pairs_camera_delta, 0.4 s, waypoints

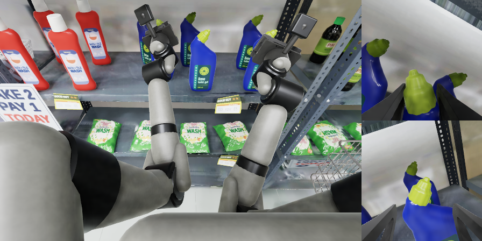R 274 -231 531, 24 -74 63, 93 36 6, 65. L -63 -325 619, 3 -82 57, 90 -23 -37, 36. Base. Camera 419, 0 -70 -71

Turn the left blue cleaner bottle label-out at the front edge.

R: position x=+0 y=+0 z=+0 grip=+1 | L: position x=+1 y=-4 z=-4 rotation rx=+0.7 ry=+0.1 rz=+0.0 grip=-36 | base forward=+0 left=+0 turn_left=+0.0
